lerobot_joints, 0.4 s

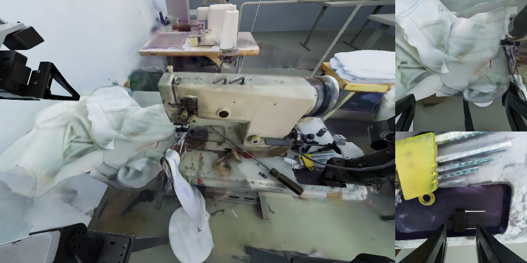R joints -23 88 46 -39 -3 -19, 249 -407 29, 15 -1 -99, -6 -100 0, 35. L joints 13 76 99 -84 7 12, 271 354 322, 49 -1 -87, 0 -100 1, 98. Camera 61 5 476, 62 9 -78, 9 -100 -5
{"right_j1.pos": -22.9, "right_j2.pos": 88.2, "right_j3.pos": 45.7, "right_j4.pos": -39.4, "right_j5.pos": -2.6, "right_j6.pos": -19.1, "right_grip.pos": 35, "left_j1.pos": 13.3, "left_j2.pos": 76.1, "left_j3.pos": 99.1, "left_j4.pos": -84.3, "left_j5.pos": 6.8, "left_j6.pos": 11.7, "left_grip.pos": 100}

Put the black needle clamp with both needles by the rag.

{"right_j1.pos": -23.0, "right_j2.pos": 88.4, "right_j3.pos": 45.8, "right_j4.pos": -40.6, "right_j5.pos": -2.7, "right_j6.pos": -19.6, "right_grip.pos": 37, "left_j1.pos": 13.3, "left_j2.pos": 76.1, "left_j3.pos": 99.1, "left_j4.pos": -84.3, "left_j5.pos": 6.8, "left_j6.pos": 11.7, "left_grip.pos": 100}
